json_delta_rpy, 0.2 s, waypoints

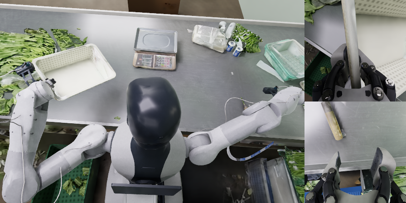R 301 -736 128, 17 -11 -98, -3 -99 10, 63. L 264 511 386, 66 36 -66, 58 -80 14, 7. Camera -193 -9 1117, 46 0 -89, 5 -100 2

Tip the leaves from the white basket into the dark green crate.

{"left": {"position": {"x": 9.4, "y": -4.4, "z": 3.9}, "rotation": {"roll": 0.2, "pitch": -0.6, "yaw": -0.8}, "grip": 0.00}}
